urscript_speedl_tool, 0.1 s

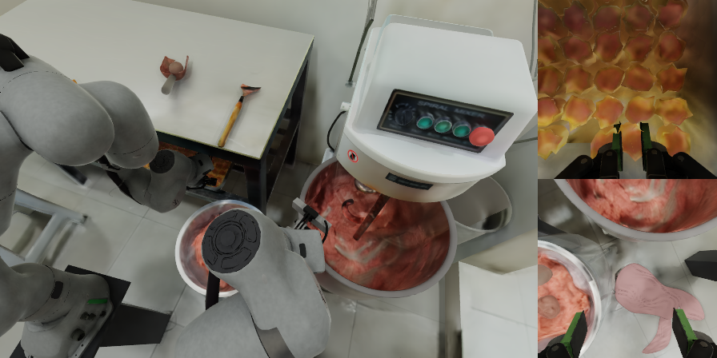R 45 591 142, 25 95 16, 73 -8 -68, 88. L -245 877 527, 12 92 38, 96 0 -28, 21. Camera 1353, 0 85 52, 100 0 0

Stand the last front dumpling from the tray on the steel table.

speedl(in_tool([0.000, 0.000, 0.000, 0.00, 0.00, 0.00]), a=5) # right
rq_move(0) # right
speedl(in_tool([0.031, -0.002, -0.089, 0.10, 0.07, 0.01]), a=5) # left
rq_move(192) # left
